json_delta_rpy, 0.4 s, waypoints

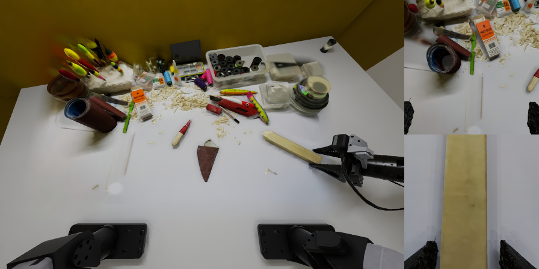R 213 -370 18, 30 50 -81, 86 -51 -1, 52. L 275 293 319, 48 0 -88, 0 -100 0, 94. Camera 158 0 396, 34 0 -94, 0 -100 0

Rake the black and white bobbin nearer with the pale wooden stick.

{"right": {"position": {"x": -2.0, "y": 0.2, "z": -1.6}, "rotation": {"roll": -0.4, "pitch": 0.5, "yaw": 0.2}, "grip": 0.54}}
